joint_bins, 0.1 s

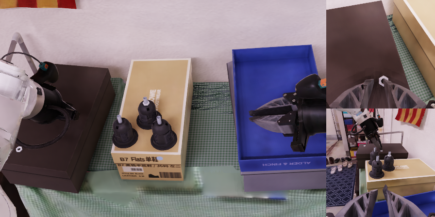R joints 7 -51 -15 -69 82 3 51, 552 -2 213, 17 93 -34, 98 -18 -1, 15. L joints -25 -55 70 -42 -110 34 -41, 633 401 123, 47 -17 -87, -35 -94 0, 20. Camera -2 3 957, 61 18 -78, 11 -98 -14

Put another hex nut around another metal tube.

128 128 128 128 128 128 128 44 129 128 128 129 128 128 128 62
